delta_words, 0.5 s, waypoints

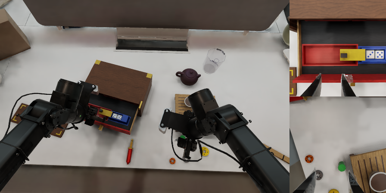R 124 629 164, -30 95 9, 29 0 96, 45. L -196 622 236, 12 92 37, 95 0 -31, 26. Camera 750, 0 90 44, 100 0 0

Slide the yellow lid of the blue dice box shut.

R right 115 down 60 near 42 tipnear 4 tipright 13 open 1 L right 27 up 6 away 13 ccw 1 tipleft 1 close 1
